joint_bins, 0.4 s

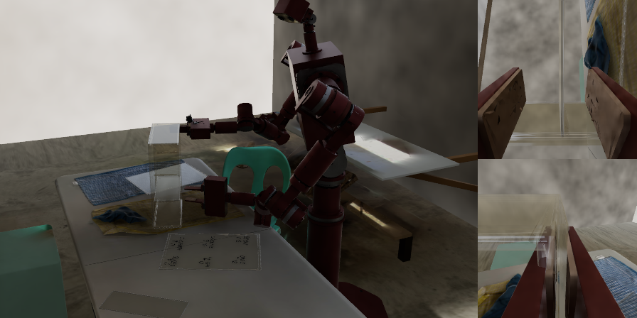R joints 133 -83 -131 -103 -33 52 50, 582 -148 304, 100 10 -1, 10 -100 0, 3. L joints 45 92 21 -59 57 79 -36, 509 41 115, 98 -21 0, 0 0 -100, 36. Base. Head 22 60. Camera 296 1954 951, 1 -94 -34, -100 -2 0

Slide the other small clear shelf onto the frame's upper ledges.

128 128 128 128 128 128 128 0 132 117 127 110 132 134 133 177 128 128 128 128 128
